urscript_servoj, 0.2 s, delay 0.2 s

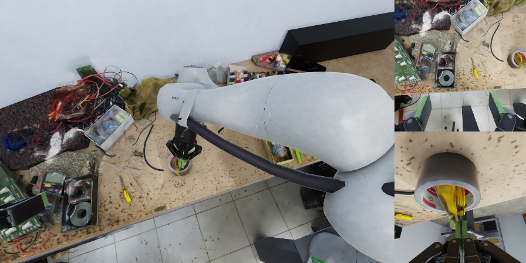R joints 41 36 -13 -98 41 106 38, 436 67 90, -52 30 -80, -50 -87 0, 3. L joints 5 -62 7 -160 1 126 10, 353 388 389, 47 -1 -88, 0 -100 1, 88. Camera 214 77 775, 43 -13 -89, -30 -96 0
servoj([0.7191, 0.6268, -0.2282, -1.7190, 0.7178, 1.8493, 0.6604]) # right
rq_move(247) # right
servoj([0.0834, -1.0758, 0.1149, -2.7953, 0.0189, 2.1973, 0.1738]) # left
rq_move(0) # left

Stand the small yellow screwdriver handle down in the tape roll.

servoj([0.7146, 0.5973, -0.2487, -1.7028, 0.6924, 1.8074, 0.6841]) # right
rq_move(194) # right
servoj([-0.0006, -0.8367, 0.1517, -2.8018, 0.0140, 2.3069, 0.3003]) # left
rq_move(166) # left
